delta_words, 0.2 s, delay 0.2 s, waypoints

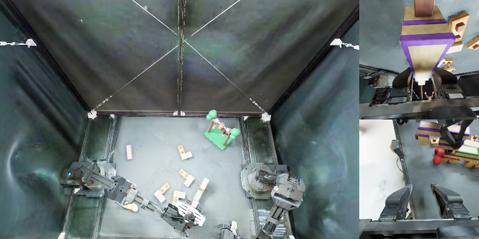R 192 1177 -50, -75 62 21, 27 0 96, 46. L 96 1155 86, 26 87 42, -86 1 51, 30. Camera 1241, 1 89 45, 100 -2 0

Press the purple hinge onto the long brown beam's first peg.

R right 0 tipaway 0 open 1 L left 1 down 8 away 1 tipleft 1 close 30
